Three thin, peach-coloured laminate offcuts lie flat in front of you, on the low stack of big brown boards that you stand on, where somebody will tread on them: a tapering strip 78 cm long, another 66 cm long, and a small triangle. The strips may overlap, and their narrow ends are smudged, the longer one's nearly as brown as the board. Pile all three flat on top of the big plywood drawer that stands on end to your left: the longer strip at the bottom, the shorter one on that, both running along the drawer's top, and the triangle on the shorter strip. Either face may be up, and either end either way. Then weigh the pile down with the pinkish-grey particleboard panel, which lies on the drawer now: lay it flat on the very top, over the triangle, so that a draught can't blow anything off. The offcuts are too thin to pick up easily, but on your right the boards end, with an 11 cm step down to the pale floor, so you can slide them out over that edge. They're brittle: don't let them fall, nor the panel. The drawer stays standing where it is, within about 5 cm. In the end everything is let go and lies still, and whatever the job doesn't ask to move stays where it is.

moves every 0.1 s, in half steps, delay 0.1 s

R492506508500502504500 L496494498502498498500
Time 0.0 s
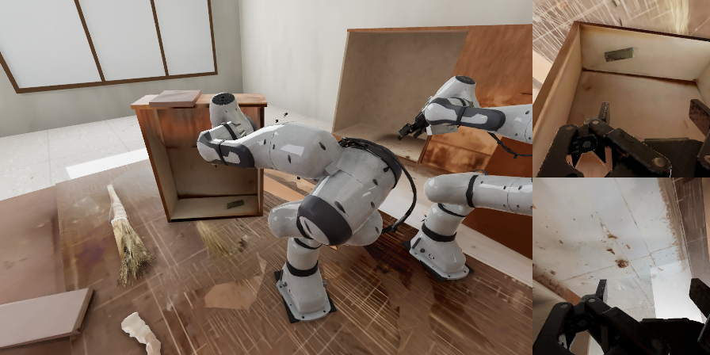C531 R673604524490586550403503475088e693563374 L457611467488588546404501474088e538558341

R485512515500502506500 L492490496506494498500
R469526533498504512491 L484478493512488494500
R458534544495506518491 L480472491516486493500
R467528537495504514494 L484478491512490494500
R469524535497504514492 L486478493510490494493
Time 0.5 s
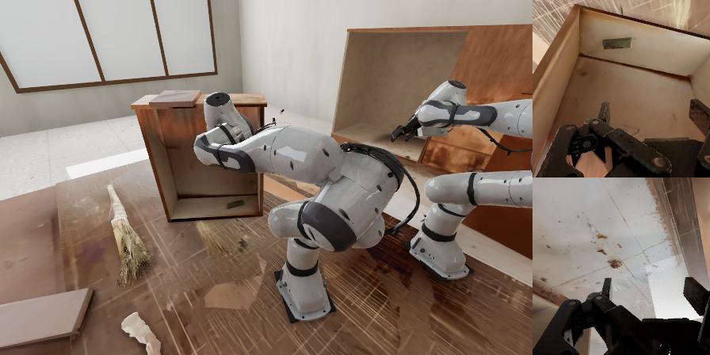C531 R667610530484586548403494479078e694557381 L454606466488584553406508466088e539560340

R463526537495508518492 L484474493514486493493
R454538548493506520492 L476468489516484493494
R471526537496504512500 L486480491510490496500
R471518533496504512491 L488480496510492494500
R463524533493506516491 L482474495514488491500
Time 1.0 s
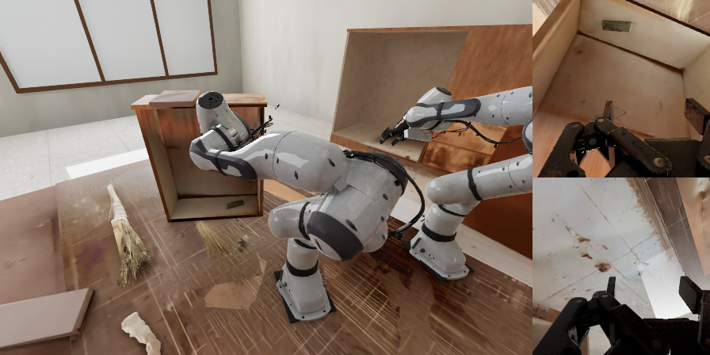C531 R658617540475585546403480484069e695546395 L449600463486578560411517457080e540562337

R452538548491506518494 L476468489516486491500
R470526539496504512500 L488480494510492494500
R473520531494504512492 L488480496510492494493
R467524533491506516492 L480474493514488491493
R454538548487506518494 L476468489518488489495
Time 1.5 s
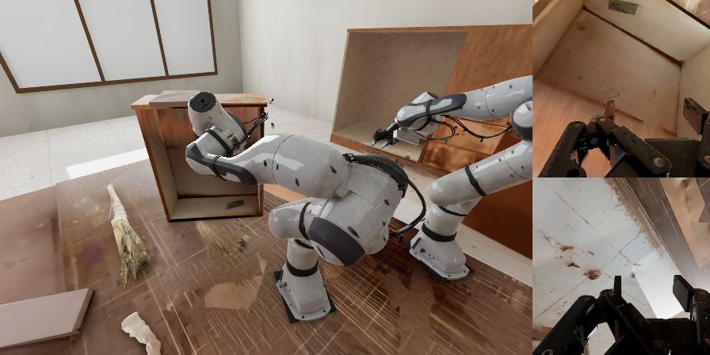C531 R649624548466584541406466491056e695540410 L445593462485572568418529451075e541564336

R468526539494502510500 L488480494512494492500
R473520533492502510491 L488480496510494492500
R467524535487506514491 L482472495514490491500
R454538550485506515494 L476466491516488489500
R468526539492502510500 L488482496510492492500
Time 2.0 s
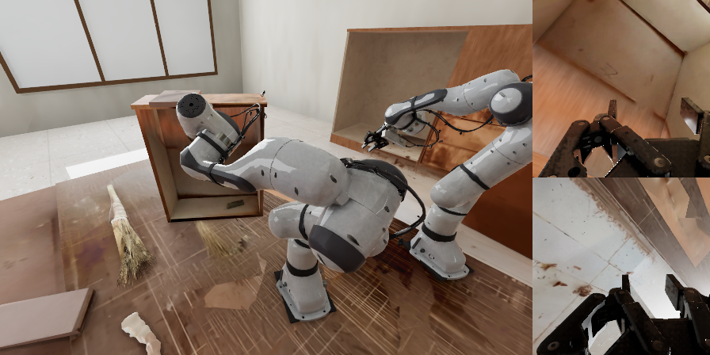C531 R640632558458584534411455500044e692536428 L439586459484563576426543448073e540566334

R471520531492502510492 L488480498510494492493
R465524531487504514492 L482472495516492489493
R452540548483506513495 L476466489519490487495
R469528537490504508500 L486480493510494492500
R467520519494500506493 L486478497510494490500
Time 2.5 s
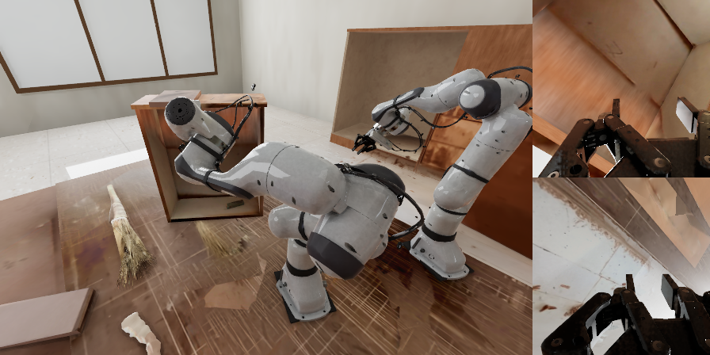C531 R630640567451583527415447510035e682536446 L435580457483555582435556449066e539567333

R458526506492500510493 L480468495517492485500
R447540514490500510495 L474466491519492487500
R448542510492498506495 L478470491517492487493
R446534492496496506495 L480468493519492485493
R443532480498494506500 L478464491519494485494
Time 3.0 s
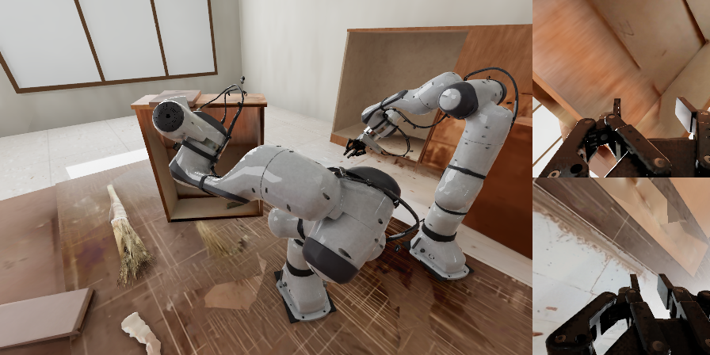C531 R618649569446582520419443513025e673538456 L430573455483545588448571453061e536569332

R466524491 L486480495510498492500
R468524491498498500495 L488482498510496492500
R457526482498496502495 L484474493513494486500
R441540474498494504500 L478466489517494485500
R463530487 L486478495510498490500
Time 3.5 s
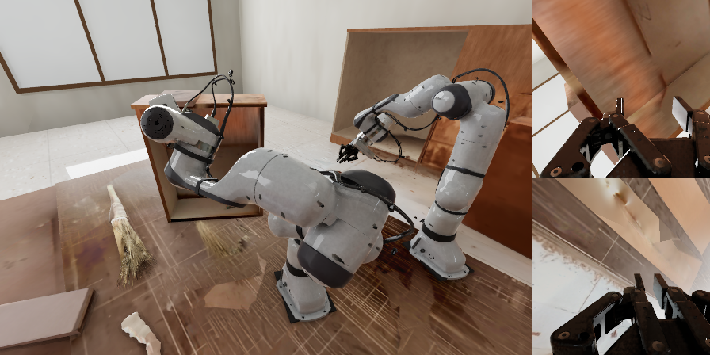C531 R606656563443581516420441511018e668540459 L425566452483536592459582460058e534570331

R466522491500498502500 L488480498512498490493
R455524482500496504500 L482474493515496485493
R441540474498494504500 L476466489519496485495
R462530489 L486478495510498490500
R464522491500496502491 L488478500510498490500
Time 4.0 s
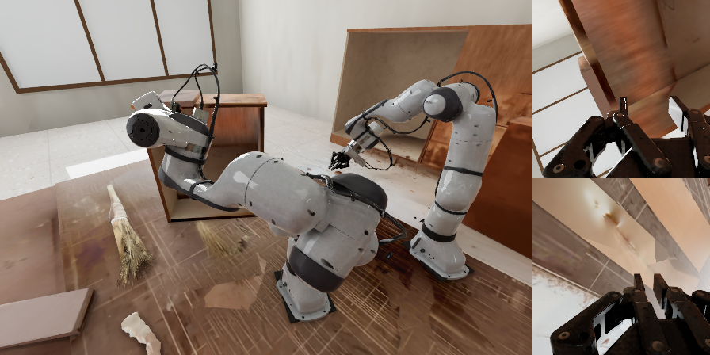C531 R595665558441580512421440509018e662543462 L420559450483526595470591470050e530571330

R455526482500494504491 L484474497515498485500
R441542474498494504494 L478468497519498485500
R462530489 L486480501512500490500
R464522491500498502495 L489480516510498490495
R457524482498494502495 L487476526515498485495
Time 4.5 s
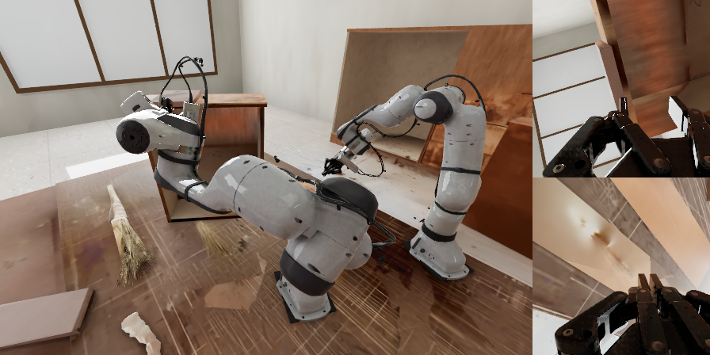C531 R584672553439578509422438507008e655546466 L416554450484517597482596481050e525573329

R441540476498494502500 L483472535519498485495
R460530488 L485484523512498490500
R464528493500498502500 L491486526508498492500
R458532488498496504500 L495484534510500490500
R449546486498496502490 L492482548512500488500
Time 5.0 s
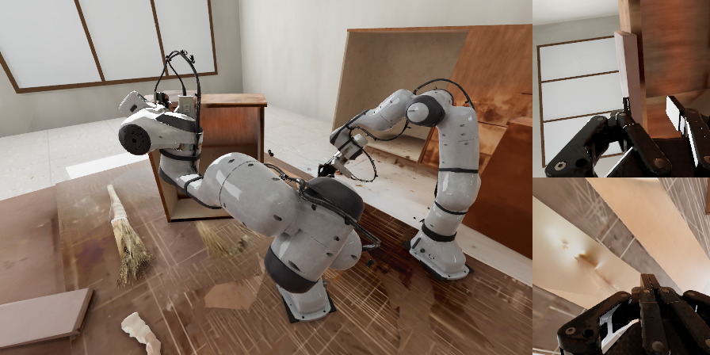C531 R573679548437578505423437505004e650550469 L414549457484507598493599492046e519573330

R464534493 L489490536508498492500
R474522499500498502496 L493494516504498496500
R478518499 L500494506504500498500
R478528501 L500494510504500498500
R480524501 L500494512
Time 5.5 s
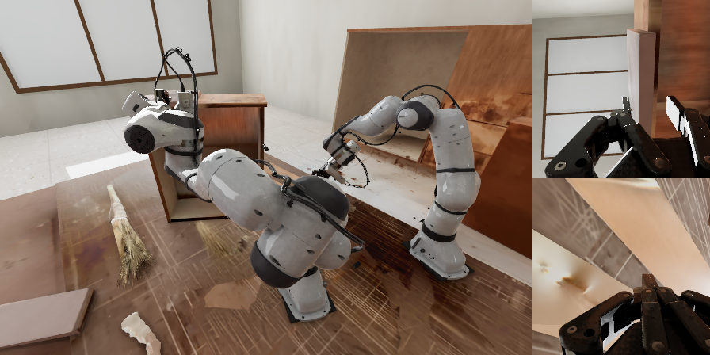C531 R565687546436577502423436504000e644556473 L412547464484502599499600498046e513573331

R484514501 L498496508502500498500
R488512500 L500498504
R490514502
R490514502
R490512504
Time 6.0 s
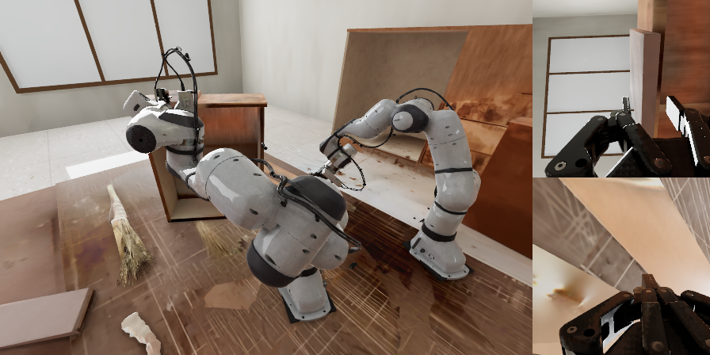C531 R561691546436577502423436504000e641559475 L412546465484501599500600499046e512573331

R490512502
R494510502
R496506502
hold
hold
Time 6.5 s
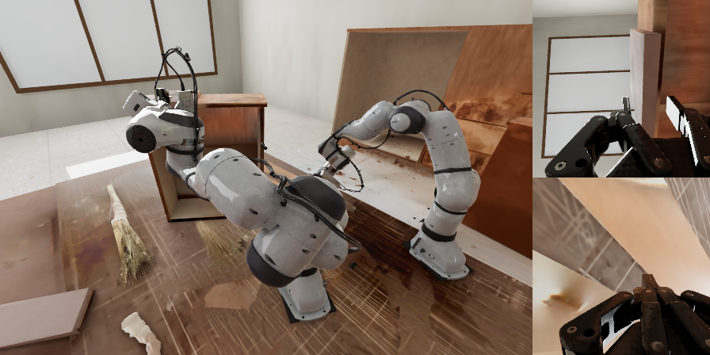C531 R560693546436577503423436504000e640561476 L412546465484501599500600499046e511573332

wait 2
R500504500 L498500508
R502506502 L495500514
R504516504 L493502528500502500500
R504522504 L491504536502504500500
R504522504 L488504540
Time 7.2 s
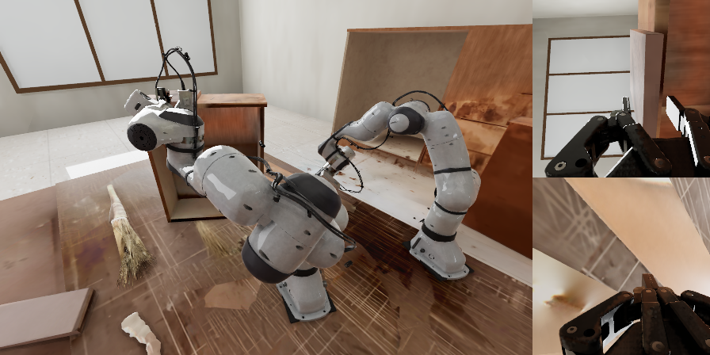C531 R560695546436577503423436504000e639562477 L411546469485501599500600499046e509572333

R502516502 L489504534500502500500
R502510502 L493502526
R500506502 L496500512
R500504502 L498502510
R500504500 L498502512
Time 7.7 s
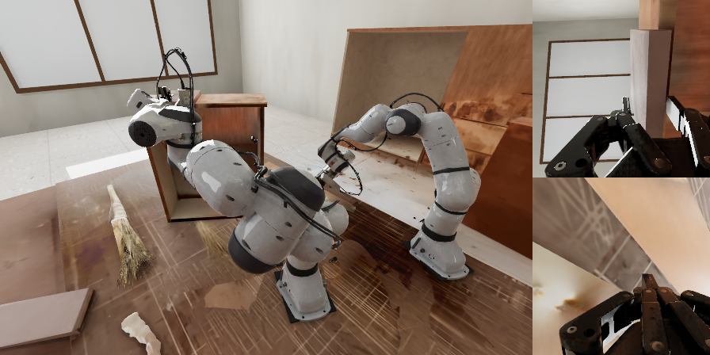C531 R561699547436577503423436504000e638564479 L410547476486500599500600500046e502571337

R500506500 L497502516
R500504500 L495500514
R500502502 L496502508
R500504500 L498500506
R500504500 L500500504500502500460
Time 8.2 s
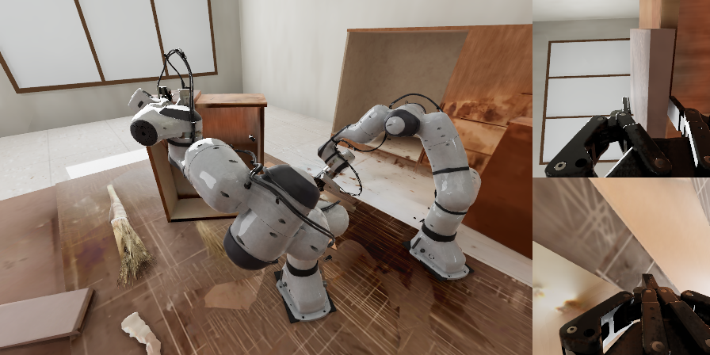C531 R561700547436577503423436504000e638564479 L409547479486500599500600500046e500570338

R500504500 L498500502500502500460
R500502500 L498500500500502500460
R500504500 L500500500500500500468
L502496500500500500478
L502496500500500500479
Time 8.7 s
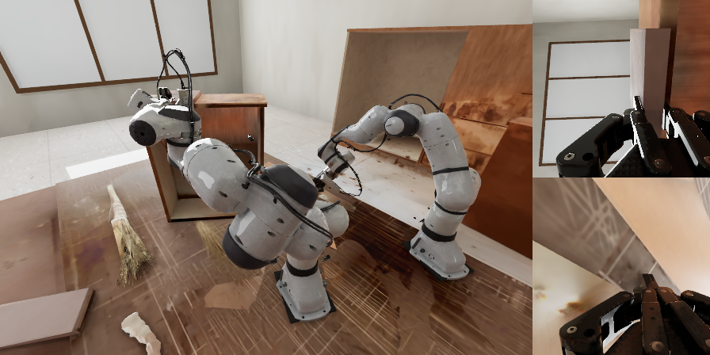C531 R561701547436577503423436504000e638565480 L409547480487500599500600500021e500570338

L500496500500500500479
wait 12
R500500500 L500494500
R500498500 L500486500
L500470494
R502498502 L498462490
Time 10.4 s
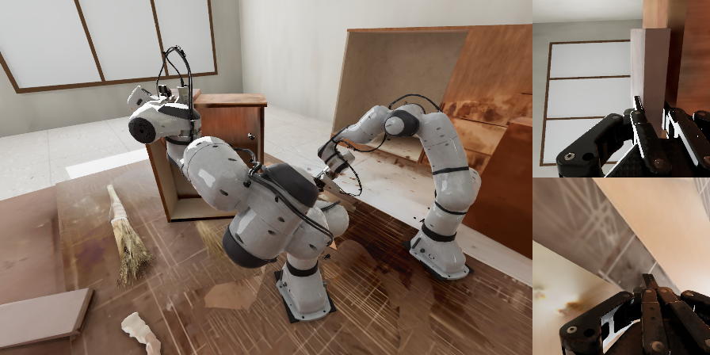C531 R561701547436577503423436504000e638565480 L409545480487500599500600500021e500570338

R506498504 L495458470
R508498506 L492462456
R512498510 L488472439
R514498511 L489480435
R512498508 L492488452
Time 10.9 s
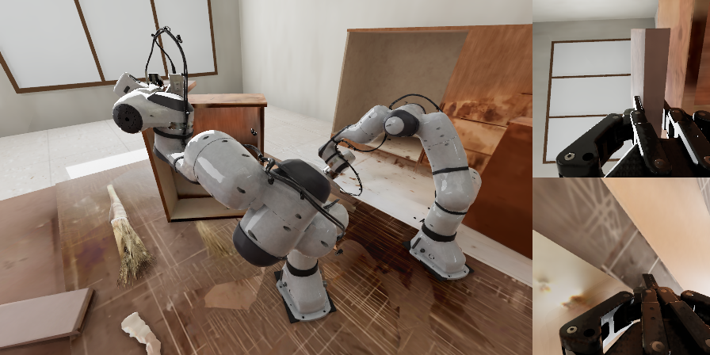C531 R562701548436577503423436504000e638565480 L407535469487500599500600500021e506568338

R512498508 L492488452
R514498511 L490486446
R514498511 L490486448
R514498511 L492486444
R514498511 L490486446
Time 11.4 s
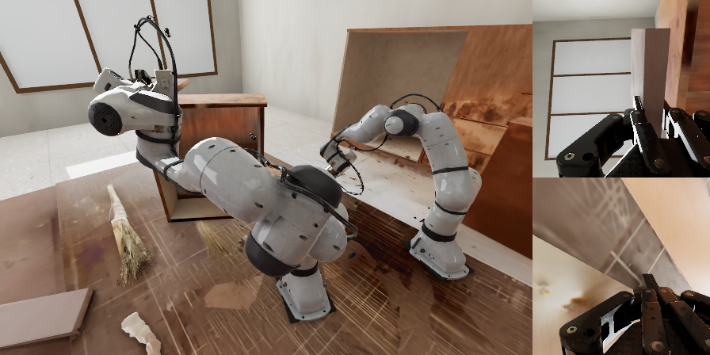C531 R565701551436577503424436504000e639565481 L405531454487501599500600499021e511569334

R514498509 L488484449
R514498511 L490486446
R514498511 L488486445
R514498511 L490486450
R514498511 L492486446
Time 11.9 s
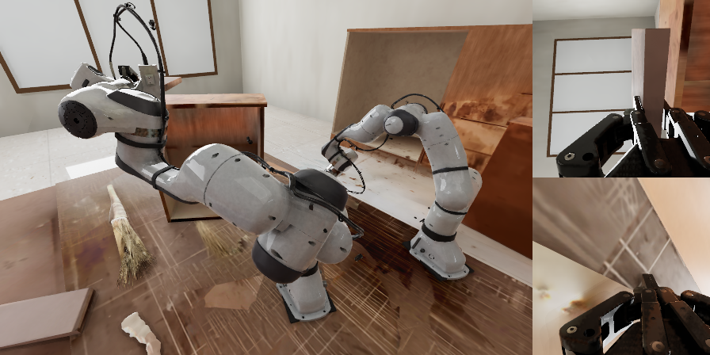C531 R567701553436577503423436504000e640565482 L402527440487501599500600499021e513570333

R514498511 L490484446
R512498510 L488484449
R514498513 L490486450
R515498515 L490486452
R517498517 L490486458
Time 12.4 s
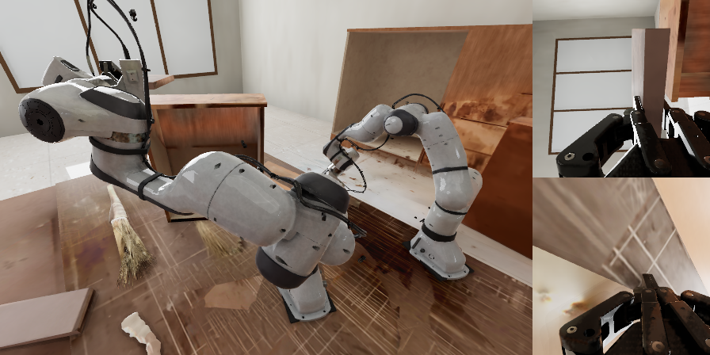C531 R570701556436577503423436504000e641565483 L400523426487501599500600499021e514572331

R517498517 L495492472
R517498515 L496498496
R517498515 L496498502
R517498517 L498500502
R515498517 L498500502
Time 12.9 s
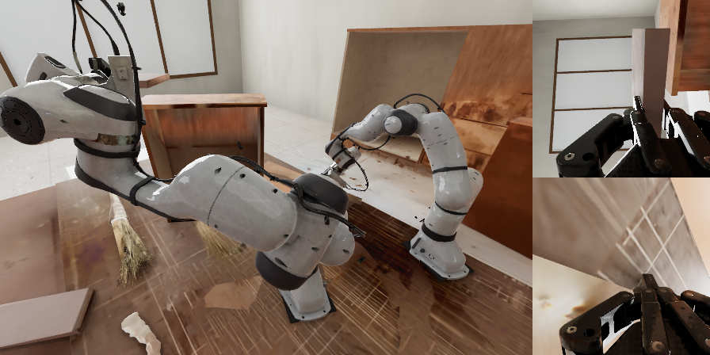C531 R574701560436577503424436504000e643566485 L399522421487501599500600499021e514572331

R515498517
R515498517
R515498517
R513498515
R512498510
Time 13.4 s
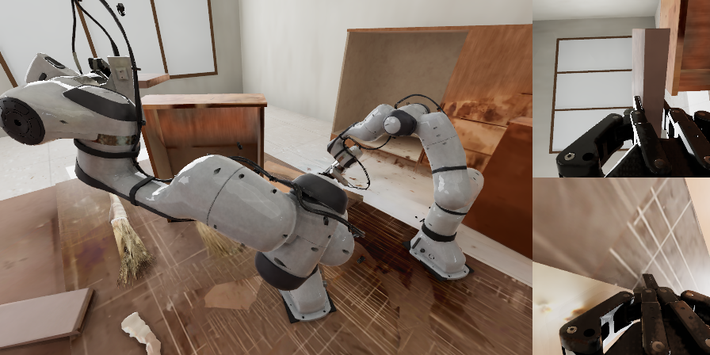C531 R578701564436577503424436504000e644567486 L399522421487500599500600500021e514572331

R510500508
R508500506
R506500506
R506494504
R504488502
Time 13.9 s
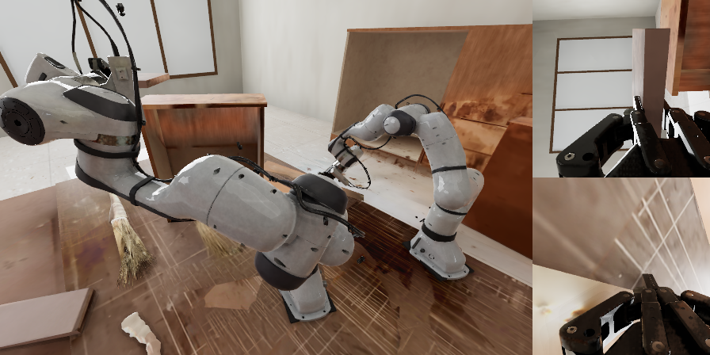C531 R579701565436576503424436504000e644567487 L399522421487500599500600500021e514572331

R502484500
R502478500
R502476498
R502478498
R500484498
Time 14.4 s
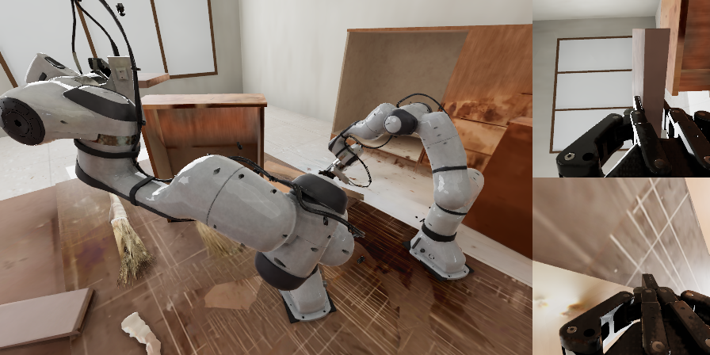C531 R579698566436577503423436504000e645566486 L399522421487500599500600500021e514572331

R502490498
R502492498
R502492498
R500492498
R500492498
R502494498
hold
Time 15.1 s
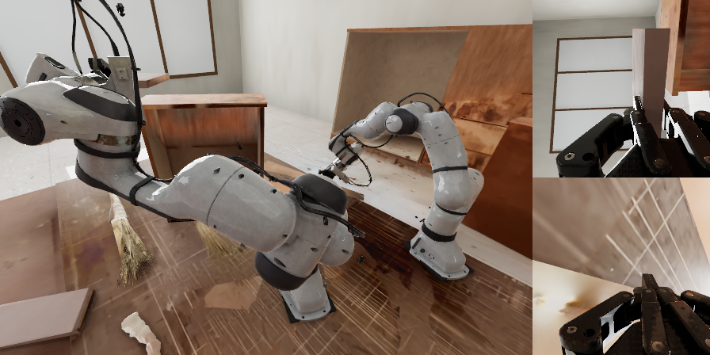C531 R579697565436577503423436504000e645565486 L399522421487500599500600500021e514572331

hold
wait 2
R510498496500500502500
R522498493500500504500
R547494488502500512514
R565492485501500516506
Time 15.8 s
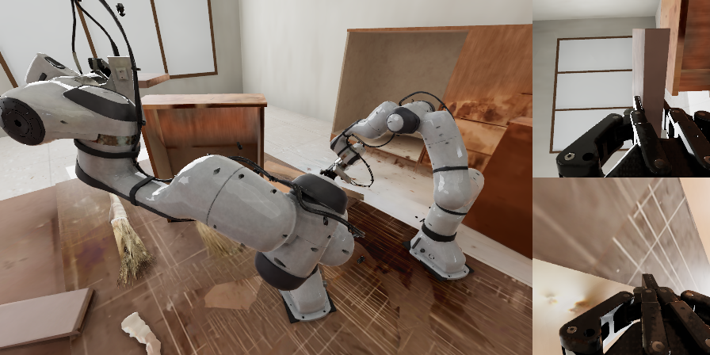C531 R583697564435576503424435504002e647563485 L399522421487500599500600500021e514572331

R553494486501500514500
R547494488502500512500
R547496484502500512506
R567496479501500516506
R548492490502500512500
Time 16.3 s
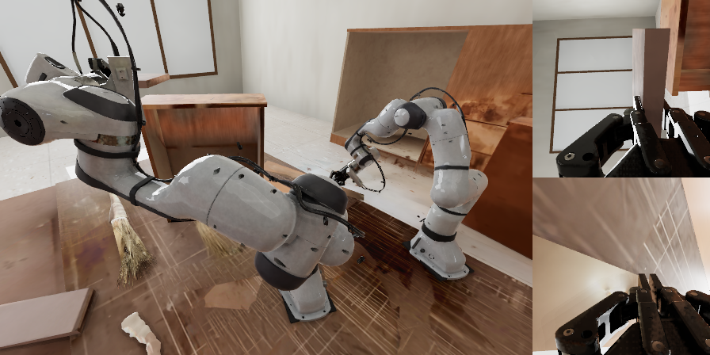C531 R598696560426567503433426504010e656560486 L399522421487500599500600500021e514572331

R542494490502500510506
R545496484502500510506
R569494481501500516500
R550492492503500514500
R540496490502500510506
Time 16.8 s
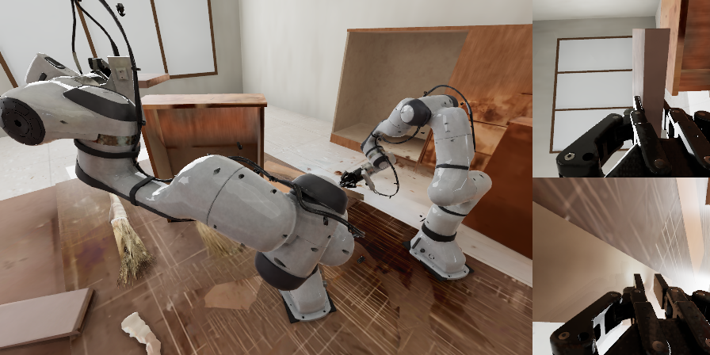C531 R613694557419558504442419504018e664557488 L399522421487500599500600500021e514572331

R543498484502500510506
R569494481501500516500
R554492490502500512500
R544496490502498510506
R541500486502498510506
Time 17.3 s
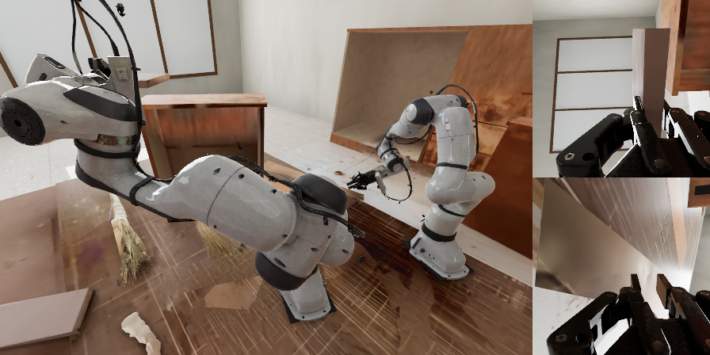C531 R626692553413549504451413503025e673558490 L399522421487500599500600500021e514572331

R569498483501500516500
R554496490502500512500
R542496492502500510505
R543498488502498510505
R569498483501500516500
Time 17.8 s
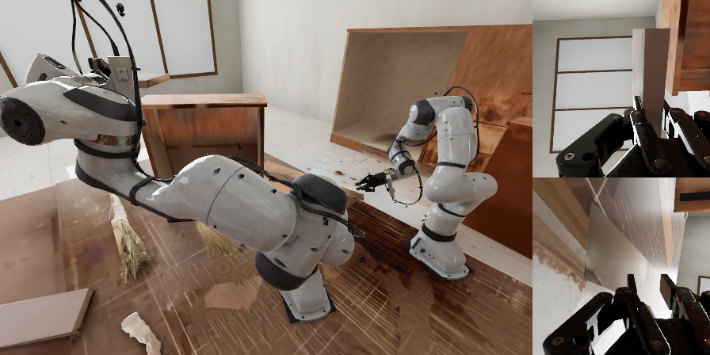C531 R638691549409540504460408503034e679560492 L399522421487500599500600500021e514572331

R554498490502500512500
R542502492504500512506
R540504490503498514506
R553506488501500516500
R542518492501500524500
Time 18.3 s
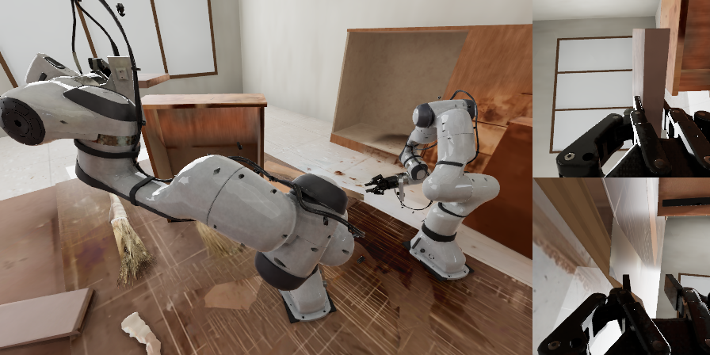C531 R652691545404528505472404502042e687565497 L399522421487500599500600500021e514572331

R510528494503498528500
R498530500503498518500
R498524506504502512500
R490508510502502510500
R484518505502500512500
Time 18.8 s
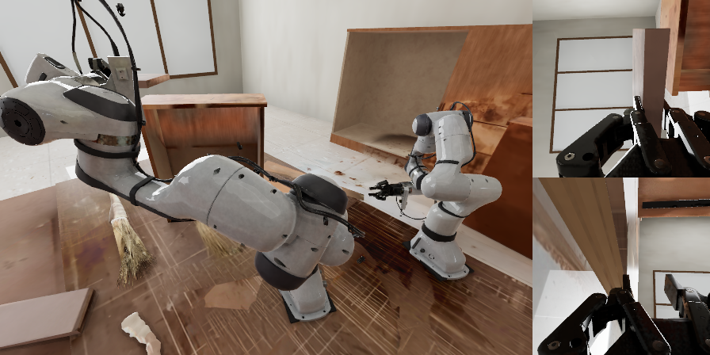C531 R656695543401511504489401501042e695578505 L399522421487500599500600500021e514572331

R488524504502500510500
R494514508502502508500
R496506508502502506500
R494510506502502506500
R494514506502502508500
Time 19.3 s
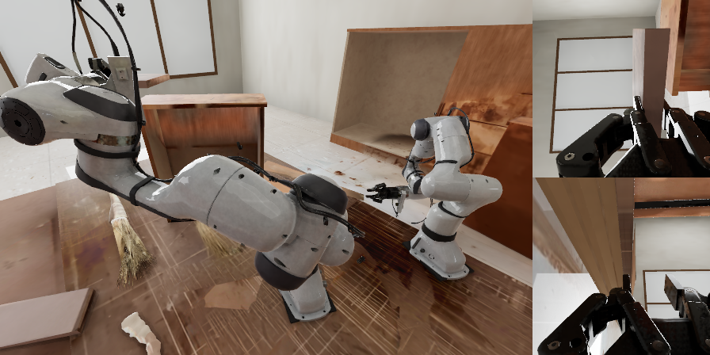C531 R653699544400504504496400502042e697584508 L399522421487500599500600500021e514572331

R492514506502502508500
R496508506
R500504506
R500500504
hold
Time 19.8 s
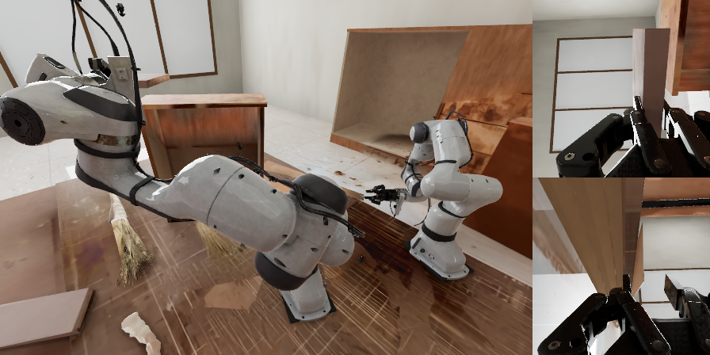C531 R652701544400500505500400501042e698588509 L399522421487500599500600500021e514572331

hold
R494500504
R488500502
R474502499
R464502497
R454500498502500498493
R454500500502500498493
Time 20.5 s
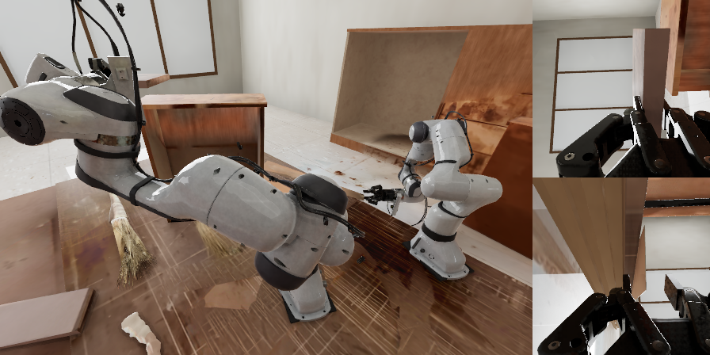C531 R645701543400500505500400501040e696588509 L399522421487500599500600500021e514572331

R464500503500502498488
R472502501500502500492
R482502501500502500491
R488502502
R494502502500500498474
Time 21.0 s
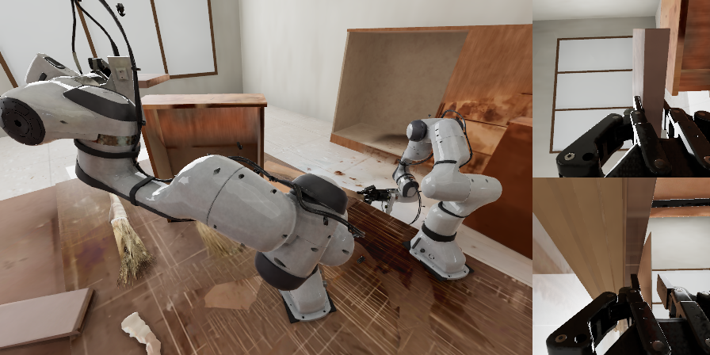C531 R638701544400500505500400501025e693586509 L399522421487500599500600500021e514572331

R498500500500500500476
R500498502500500500480
R500498500500500500490
R500492500
R500486500
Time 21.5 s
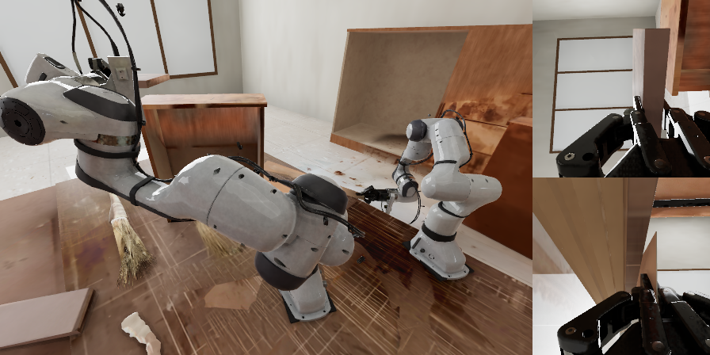C531 R638701544400500505500400501004e693586509 L399522421487500599500600500021e514572331

R500472500502500502500
R500462500
R496446498
R492434496502500502497
R484422493504500504497
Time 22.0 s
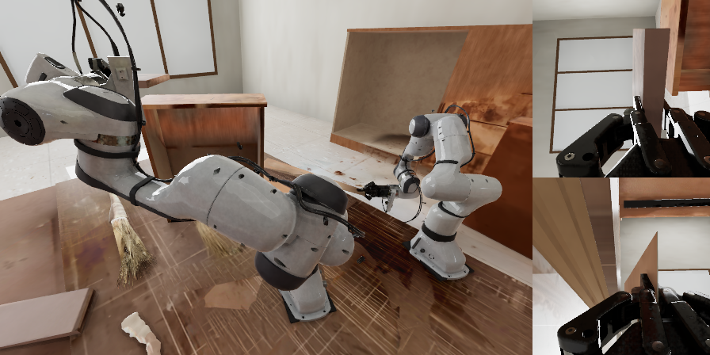C531 R637692544400499505501400500004e693579506 L399522421487500599500600500021e514572331

R480420493
R480428495502500502497
R482436495502500502497
R488458498
R492474498
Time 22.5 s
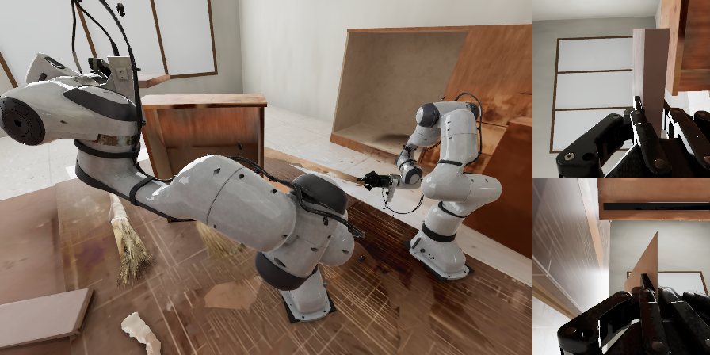C531 R633673542400497504503400498004e691565497 L399522421487500599500600500021e514572331

R496488500
R498494500
hold
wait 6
R496492502
R494484504
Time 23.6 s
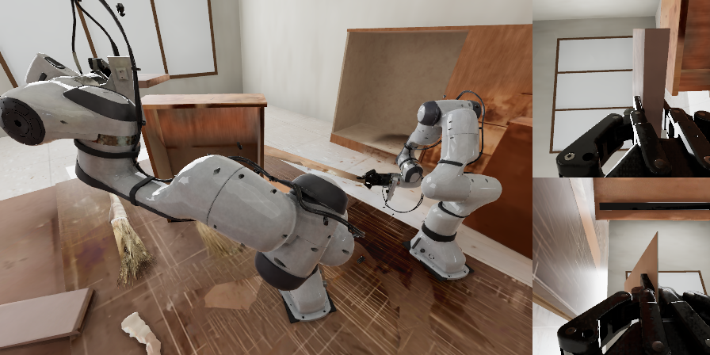C531 R632671542400496505504400498004e690562494 L399522421487500599500600500021e514572331

R488464508
R484450509
R476430511500498500497
R471422513
R465408517500498498497
